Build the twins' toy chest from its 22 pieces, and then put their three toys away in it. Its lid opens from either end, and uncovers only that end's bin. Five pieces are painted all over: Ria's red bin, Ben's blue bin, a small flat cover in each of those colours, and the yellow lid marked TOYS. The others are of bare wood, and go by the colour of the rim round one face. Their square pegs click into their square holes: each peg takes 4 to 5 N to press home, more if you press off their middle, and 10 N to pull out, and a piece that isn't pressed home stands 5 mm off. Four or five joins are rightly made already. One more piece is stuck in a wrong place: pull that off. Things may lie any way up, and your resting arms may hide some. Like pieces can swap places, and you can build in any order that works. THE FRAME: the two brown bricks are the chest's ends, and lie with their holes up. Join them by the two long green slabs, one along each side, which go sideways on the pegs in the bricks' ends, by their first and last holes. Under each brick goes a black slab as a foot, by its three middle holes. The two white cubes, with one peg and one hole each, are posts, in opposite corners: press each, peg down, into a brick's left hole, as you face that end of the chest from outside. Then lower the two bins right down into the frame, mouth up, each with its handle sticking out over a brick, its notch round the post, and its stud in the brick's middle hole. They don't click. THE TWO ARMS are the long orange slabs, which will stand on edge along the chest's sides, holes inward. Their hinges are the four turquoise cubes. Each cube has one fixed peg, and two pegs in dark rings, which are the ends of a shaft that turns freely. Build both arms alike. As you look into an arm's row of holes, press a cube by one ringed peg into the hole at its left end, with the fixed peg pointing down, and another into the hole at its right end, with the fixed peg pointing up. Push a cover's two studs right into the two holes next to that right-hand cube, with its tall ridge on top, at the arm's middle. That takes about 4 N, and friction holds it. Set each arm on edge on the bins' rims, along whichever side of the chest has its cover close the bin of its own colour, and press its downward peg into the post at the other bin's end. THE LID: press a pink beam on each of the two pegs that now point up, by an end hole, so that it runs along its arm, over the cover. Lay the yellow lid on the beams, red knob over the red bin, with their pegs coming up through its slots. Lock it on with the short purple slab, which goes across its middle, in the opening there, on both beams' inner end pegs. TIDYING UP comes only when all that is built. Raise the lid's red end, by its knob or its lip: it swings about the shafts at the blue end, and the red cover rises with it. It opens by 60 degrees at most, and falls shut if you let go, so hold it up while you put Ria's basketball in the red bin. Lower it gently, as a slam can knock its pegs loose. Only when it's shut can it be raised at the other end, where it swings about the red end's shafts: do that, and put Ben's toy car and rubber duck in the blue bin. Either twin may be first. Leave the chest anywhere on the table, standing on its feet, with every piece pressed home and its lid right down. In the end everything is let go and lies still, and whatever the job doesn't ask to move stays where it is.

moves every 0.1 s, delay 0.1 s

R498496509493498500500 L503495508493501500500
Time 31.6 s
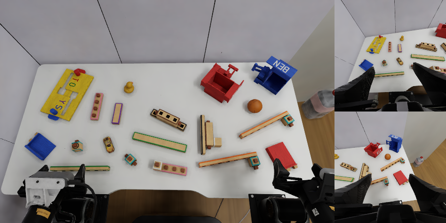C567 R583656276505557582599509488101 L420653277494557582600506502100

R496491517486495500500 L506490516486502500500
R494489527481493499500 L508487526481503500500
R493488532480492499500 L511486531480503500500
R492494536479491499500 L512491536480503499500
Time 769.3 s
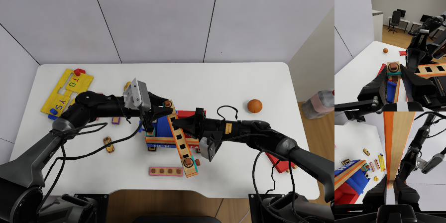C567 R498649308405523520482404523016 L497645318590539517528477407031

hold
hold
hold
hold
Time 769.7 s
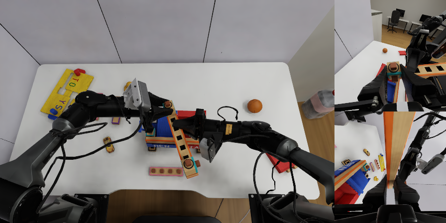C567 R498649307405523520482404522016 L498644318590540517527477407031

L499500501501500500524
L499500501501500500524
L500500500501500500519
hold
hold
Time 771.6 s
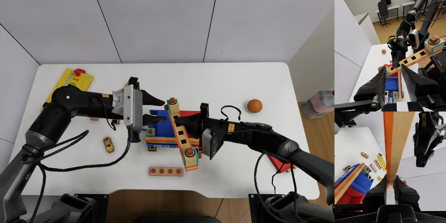C567 R500649309405519525494410544016 L494627306585551512506513401039

R500489498480505511490 L506493483518508512500
R499492497479505510490 L504498484518507513500
R499496496479505509490 L503501484518507513500
R498499496479505508490 L500504485516506512500
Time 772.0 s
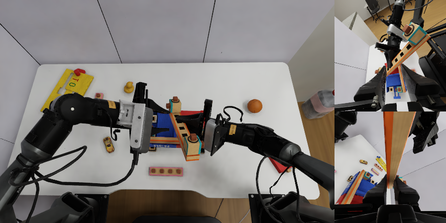C567 R501647309405515528506423563016 L496627298578561513491532406039

R498501496480504507490 L499504488514504510500
R498501497485503505490 L499502493510502506500
R498503496486503504490 L500500498506500502500
R498505496486502504490 L501499502
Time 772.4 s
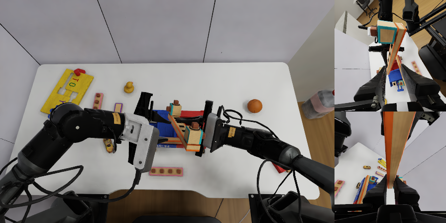C567 R500648308406515530515438578016 L496628293571568516479543412039

R498506496487502503490 L501499503
R498506496488502503490 L502500502
R498507496490501502490 L502500502
R498508497490501501490 L502500502
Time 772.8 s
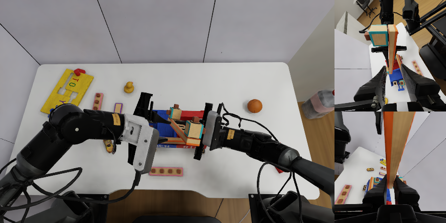C567 R500650306406516530519451585016 L496628293571568517479544413039

R498508497491501501490 L501500503
R498507498494501500490 L501500503
R498505499497500500490 L501500502
R498503499
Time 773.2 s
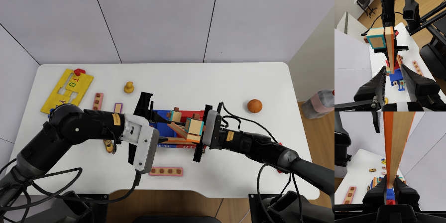C567 R500652306406517530521458588016 L496628293571568518479544413039

R498503499
R499502499
R499502499
R498501499
R498501499
